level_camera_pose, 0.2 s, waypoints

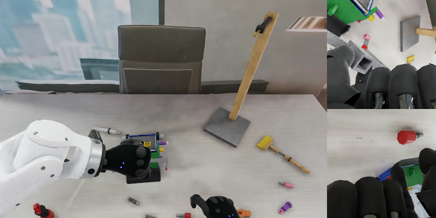R 93 646 184, -77 64 6, -8 0 -100, 27, tips -18 -130 192, -9 -162 192, -19 -117 104, -8 -115 99, 5 -116 88. L -71 499 270, -3 91 41, 100 -1 10, 17, tips -14 143 197, -11 163 190, -13 122 113, 1 121 103, 13 122 90. Camera 695, 0 73 69, 100 0 0
R523661296423564506492500400027t500500500i500500500m500500500r500500500l500500500 L482625318497591541600499510017t500500500i500500500m500500500r500500500l500500500

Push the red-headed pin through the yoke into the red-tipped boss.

R521666296424564507491501400030 L482625317497591541600499510000
